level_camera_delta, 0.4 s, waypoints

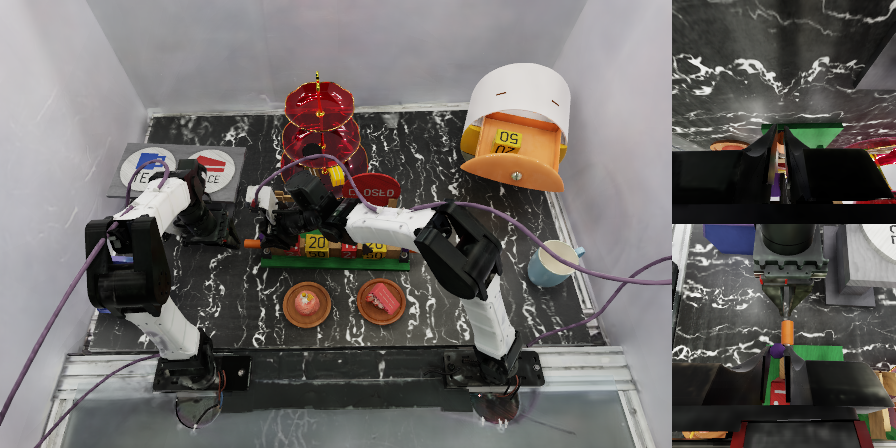R -182 840 459, -89 46 4, 4 -1 100, 17. L -267 891 475, 9 100 2, 2 -2 100, 5. Camera 940, -2 86 51, 100 2 0

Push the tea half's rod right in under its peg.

R497515503498500498492 L500500500500500500499
